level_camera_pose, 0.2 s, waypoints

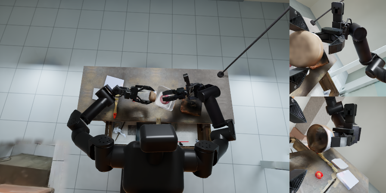R 126 1131 376, -97 23 -11, 10 75 65, 92. L 67 1117 375, 97 21 -11, -20 48 -85, 74. Camera 1312, 1 95 32, 100 -1 0
R531783344403523489510575565092 L517779344597521489480548415074

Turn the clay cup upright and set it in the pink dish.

R530780343400509497506582556093 L518780343599509492489549414056
